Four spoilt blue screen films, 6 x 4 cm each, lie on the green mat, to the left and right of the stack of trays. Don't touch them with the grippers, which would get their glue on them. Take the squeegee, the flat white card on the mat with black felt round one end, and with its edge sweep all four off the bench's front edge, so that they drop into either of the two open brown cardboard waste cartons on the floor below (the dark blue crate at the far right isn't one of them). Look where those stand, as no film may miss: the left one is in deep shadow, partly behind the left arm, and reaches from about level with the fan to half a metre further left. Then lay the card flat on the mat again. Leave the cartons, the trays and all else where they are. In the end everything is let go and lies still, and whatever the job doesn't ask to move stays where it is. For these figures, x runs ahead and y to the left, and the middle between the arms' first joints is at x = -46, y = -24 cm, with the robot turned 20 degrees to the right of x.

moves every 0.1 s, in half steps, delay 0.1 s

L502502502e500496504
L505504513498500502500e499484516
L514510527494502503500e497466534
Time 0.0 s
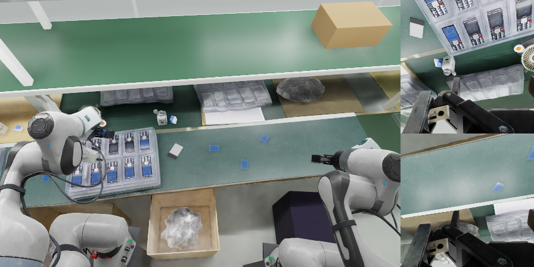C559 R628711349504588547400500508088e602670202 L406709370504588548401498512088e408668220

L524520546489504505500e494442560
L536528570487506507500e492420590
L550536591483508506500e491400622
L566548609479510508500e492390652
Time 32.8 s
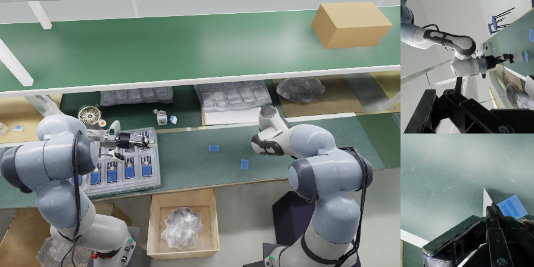C559 R603791412527596511412529463004e597658311 L458742377600502492500596527081e408648311

R516478479501554490496 L483504506513502495500
R514482481501552490496 L485504507511500495500
R513486485501548492496 L485504507508500497500
R509488489501538492496 L485504507508500497500
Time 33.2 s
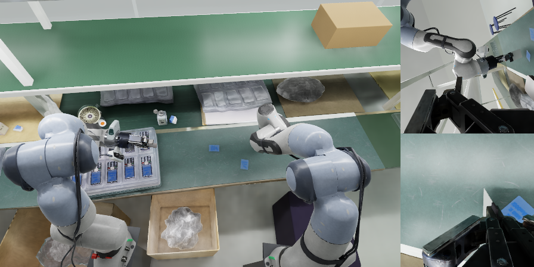C559 R605789409533594504406533489004e595658311 L457742377600501491502595531081e408648312

R505490490499530494496 L487504505506498497500
R503492492498522496497 L492504503
R501492492496514498496 L496502502
R499490492496512498496
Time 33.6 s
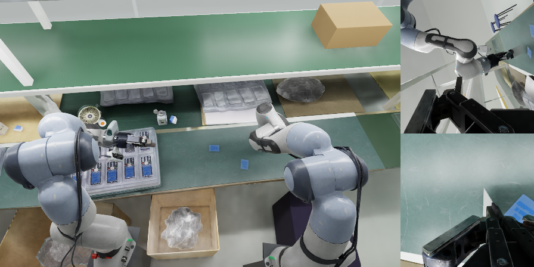C559 R606789409535594502406535500004e594659312 L455743378600500492503594534081e408649314

R499490492496510500496
R497488492496510500496 L504496500
R495490493498508500497 L504498500
R494494495 L504498500
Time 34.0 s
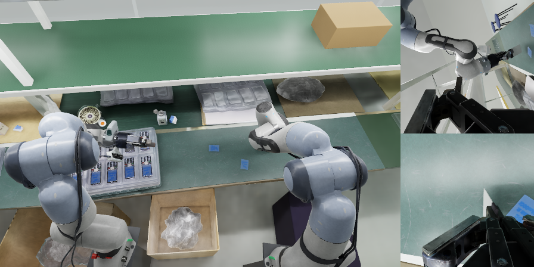C559 R607789408536593500407536502004e593659312 L455743378600500492503594534081e408649314

R496498496 L504498500
L504498500
hold
hold
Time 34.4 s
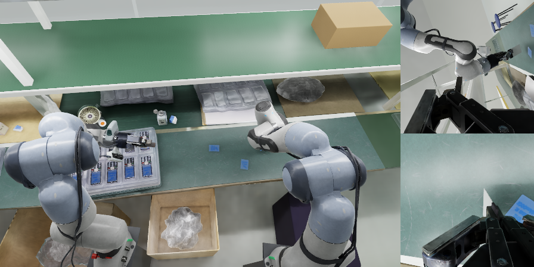C559 R606788408536593499407536504004e593659312 L455743378600500491503594534081e408649314

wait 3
R502502502
R503502506
R507506511
R511508515
R510514517
R508518519
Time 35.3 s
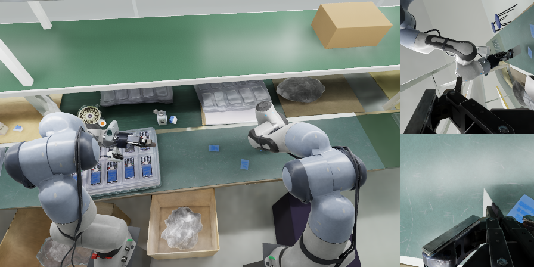C559 R607788408536593498407536504004e593659312 L455743378600500491503594534081e408649314

R506520517
R503522516
R503522514
R501520514
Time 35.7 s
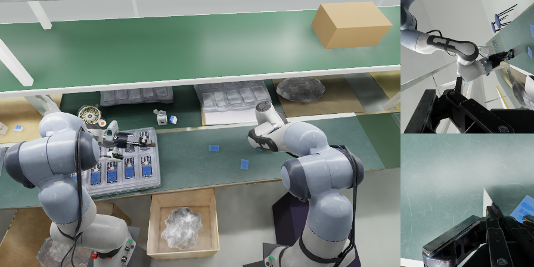C559 R608790408537593497407537504004e592660313 L455743378600500491503594534081e408649314

R501518516
R501518516
R499518516
R497518516
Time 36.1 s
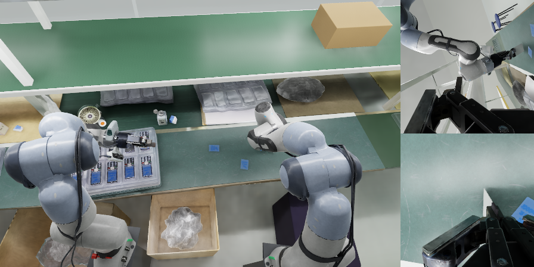C559 R608792408537593497407537504004e592661314 L455743378600500492503594534081e408649314

R487518515
R476520516504494502497
R462516515504492502497
R451516514504490502496
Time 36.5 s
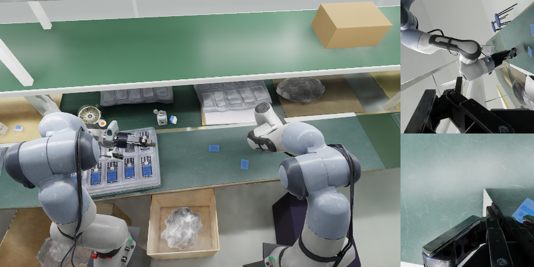C559 R607793408537593497407537504004e592662315 L455743378600500492503594534081e408649314

R435516512502486502496
R425516511502484502496
R417516508502482502496
R411516506502482502496
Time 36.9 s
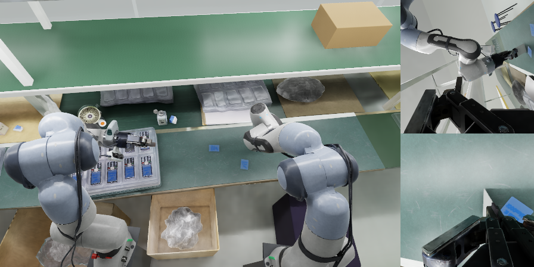C559 R601793409537593499407537500004e590662314 L455742378600500492503594534081e408649314

R403516501502480502496
R398516499502478500496
R392516494502476500496
R390516490502476500496
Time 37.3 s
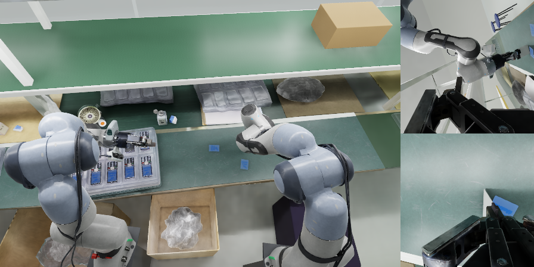C559 R591793408536593501407536494004e587662314 L455743378600500492503594534081e408649314

R391516488502476500496
R391516484502476500496
R391516480502476500496
R390516478502476500496
